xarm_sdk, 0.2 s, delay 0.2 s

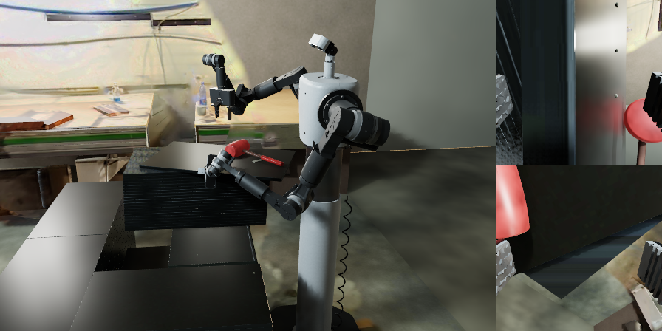R 416 -417 499, -4 1 -100, 67 -74 -3, 80. L 500 -127 309, 5 -93 -35, -13 -36 92, 80. Camera 534 1775 1031, -10 -93 -34, -99 11 0
right.set_servo_cartesian([416.4, -416.7, 499.0, -178.0, 1.1, 42.3])
right.set_gripper_position(850)
left.set_servo_cartesian([500.0, -127.4, 308.6, 111.0, -8.1, -0.3])
left.set_gripper_position(850)

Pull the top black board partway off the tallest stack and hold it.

right.set_servo_cartesian([416.5, -416.7, 499.1, -178.0, 1.1, 42.2])
left.set_servo_cartesian([498.9, -132.7, 308.8, 110.9, -8.2, -0.4])
left.set_gripper_position(782)
